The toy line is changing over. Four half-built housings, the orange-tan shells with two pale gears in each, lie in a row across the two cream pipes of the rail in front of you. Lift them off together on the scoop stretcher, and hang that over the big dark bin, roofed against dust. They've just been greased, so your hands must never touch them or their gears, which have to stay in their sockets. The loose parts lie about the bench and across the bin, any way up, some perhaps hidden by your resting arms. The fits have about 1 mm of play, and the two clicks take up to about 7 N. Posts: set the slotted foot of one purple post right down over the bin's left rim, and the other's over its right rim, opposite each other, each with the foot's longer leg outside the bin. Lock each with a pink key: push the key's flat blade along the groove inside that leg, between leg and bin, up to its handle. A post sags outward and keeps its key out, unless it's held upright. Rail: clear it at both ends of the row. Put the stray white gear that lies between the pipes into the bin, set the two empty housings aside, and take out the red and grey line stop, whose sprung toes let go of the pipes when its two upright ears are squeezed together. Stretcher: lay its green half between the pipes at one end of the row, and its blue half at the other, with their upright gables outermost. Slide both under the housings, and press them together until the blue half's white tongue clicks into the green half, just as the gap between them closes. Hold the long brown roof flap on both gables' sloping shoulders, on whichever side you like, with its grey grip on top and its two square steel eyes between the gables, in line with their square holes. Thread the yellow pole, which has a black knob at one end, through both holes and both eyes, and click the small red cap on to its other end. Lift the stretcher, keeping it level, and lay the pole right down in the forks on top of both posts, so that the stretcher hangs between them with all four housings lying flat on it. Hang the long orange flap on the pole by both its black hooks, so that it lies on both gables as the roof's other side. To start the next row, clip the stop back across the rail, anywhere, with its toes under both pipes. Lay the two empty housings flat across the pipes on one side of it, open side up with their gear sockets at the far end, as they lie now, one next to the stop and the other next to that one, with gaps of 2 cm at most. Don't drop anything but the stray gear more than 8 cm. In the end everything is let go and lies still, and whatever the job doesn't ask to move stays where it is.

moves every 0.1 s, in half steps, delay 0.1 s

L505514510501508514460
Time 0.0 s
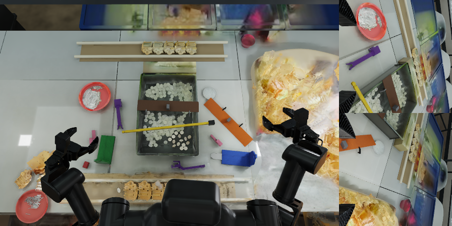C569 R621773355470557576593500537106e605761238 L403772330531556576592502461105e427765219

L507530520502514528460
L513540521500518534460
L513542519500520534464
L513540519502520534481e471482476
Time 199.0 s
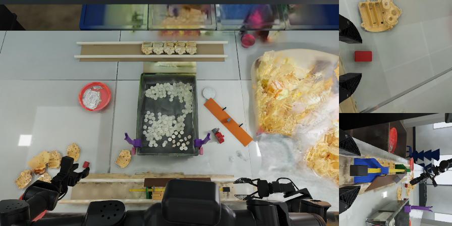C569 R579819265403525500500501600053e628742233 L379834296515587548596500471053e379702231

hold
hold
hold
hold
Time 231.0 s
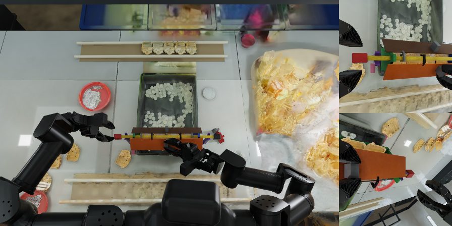C569 R492783317421544543500431572026e621742259 L431772327548588502501502400041e380699243

R500516498
R500514498
R500510500
R498510500
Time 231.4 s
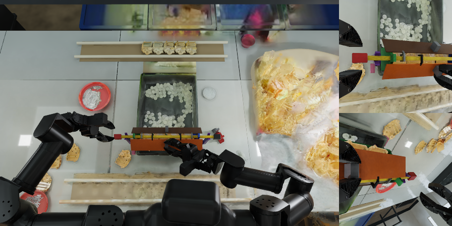C569 R492786317421544543500431572026e621743258 L431772327548588502501502400041e380699243

R498514500
R498514500
R500508500
hold
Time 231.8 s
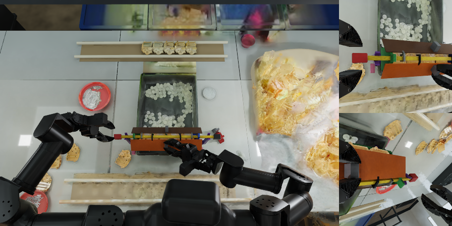C569 R492788317421544542500431572026e621743258 L431772327548588502501502400041e380699243

hold
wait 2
R500502500500500500540
R500500500500500500540
R500500500500500500540
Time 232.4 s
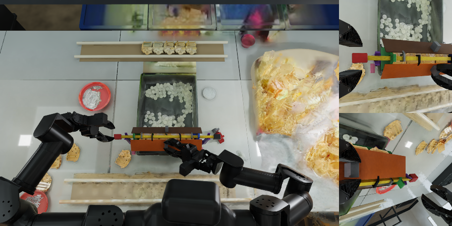C569 R492788317421544543500431572038e620743258 L431772327548588502501502400041e380699243

R500500500500500500527
R500500500500500500514
R500500500500500500507
hold
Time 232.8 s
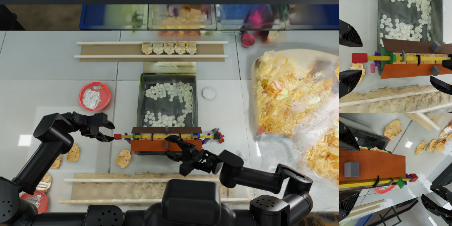C569 R492788317421544543500431572073e621743258 L431772327548588502501502400041e380699243

hold
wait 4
R515486485
R529472472
R526450495
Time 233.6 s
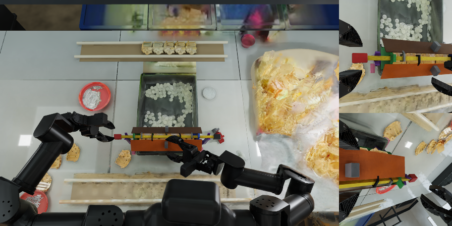C569 R494786315421544542500431572074e622742258 L431772327548588502501502400041e380699243

R515434519
R505422560
R501426584
R511444590500496492500
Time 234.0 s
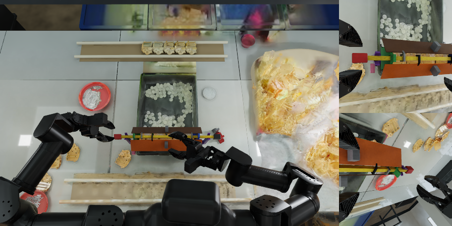C569 R496775320421545541500432574074e625737259 L431772327548588502501502400041e380699243

R526466579495492482500
R525474563497494484500
R533490554497494484500
R547510546493492478500
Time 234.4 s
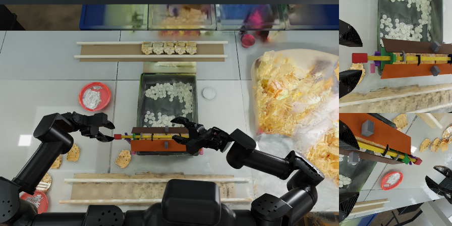C569 R500770333424555535489436576074e623733268 L431772327548588502501502400041e380699243

R553510549493494480500
R552514543493494482500
R558524541491494480500
R558526537493496480500
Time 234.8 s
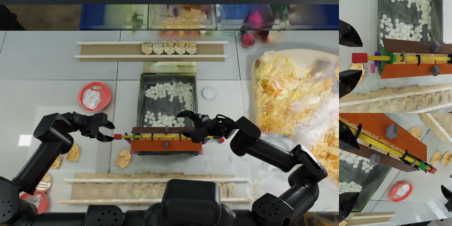C569 R510773340431567526475443579074e623729272 L431772327548588502501502400041e380699243

R558528535493498482500e496494508
R560532531489496483500e495496510
R560532533489496483500
R560528537491498482500
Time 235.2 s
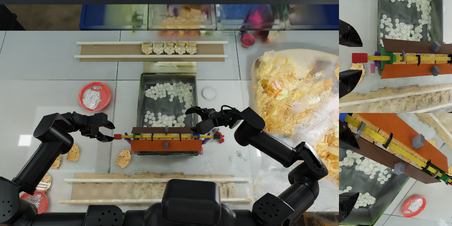C569 R522780346440577519465453581074e623727274 L431772327548588502501502400041e380699243

R560532533491498484500
R562532533491498484500
R539520520493500490500
R535518520493500490500
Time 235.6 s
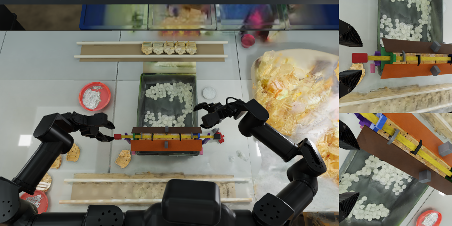C569 R534786352448585513459463583074e621725277 L431772327548588502501502400041e380699243

R547528521491496486500
R562534531489498483500
R537520522493500490500
R535520518493500490500
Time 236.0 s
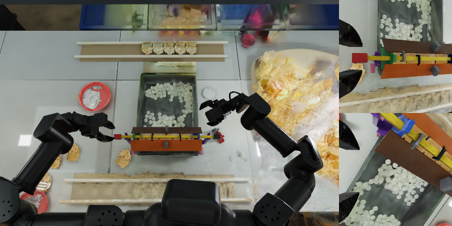C569 R543792356456590506455472585074e618724280 L431772327548588502501502400041e380699243

R549532517487498485500
R559538523485500483500
R557540517487500483500
R559544509487500483500
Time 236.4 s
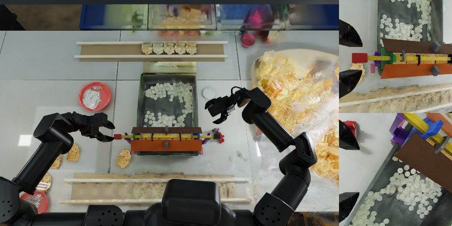C569 R553798359465594498452484586074e614724285 L431772327548588502501502400041e380699243

R556546505485500483500
R550548493487502489500
R543552482492502492500e496520492
R545558472494502492500
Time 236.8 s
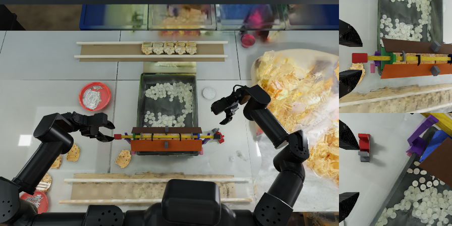C569 R563808358475596490451496587074e610725288 L431772327548588502501502400041e380699243

R532554464496502496500
R524544465
R520538467
R515532473
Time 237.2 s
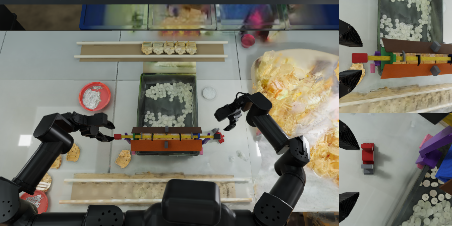C569 R569818352477597488452499587074e612729284 L431772327548588502501502400041e380699243

R509518483
R505514486
R505514486
R505516484
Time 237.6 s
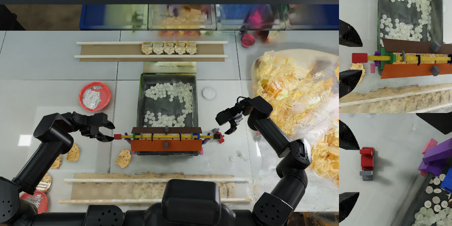C569 R571822349477597488451499587074e614730282 L431772327548588502501502400041e380699243

R505512486
R503510490
R505510490
R505512490
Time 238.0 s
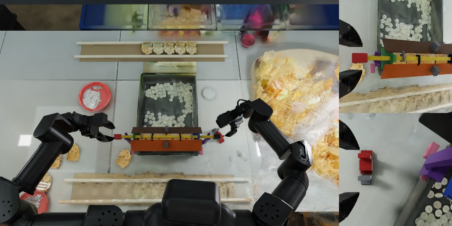C569 R572824346477597488451500587074e615731280 L431772327548588502501502400041e380699243

R505510490
R502506494
hold
hold
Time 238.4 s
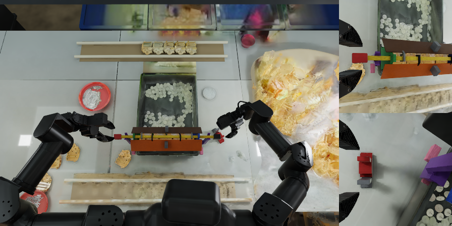C569 R573825345477597488451500587074e615731279 L431772327548588502501502400041e380699243

hold
R496518496
R492532494
R491534490
R494528494
R496524496
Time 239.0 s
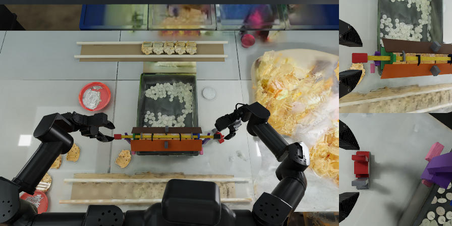C569 R571831344477597488451499587074e613733280 L431772327548588502501502400041e380699243

R496520496
R498516496
R498514498
R498516498
